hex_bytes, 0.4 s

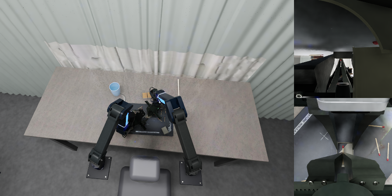R 11 1135 468, -36 90 -24, -59 -1 81, 1. L -13 1145 456, 68 53 50, -59 0 81, 32. Camera 1161, 0 88 48, 100 0 0

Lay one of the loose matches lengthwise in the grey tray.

7FD8087FF800800800FFF800800800800800800BE0
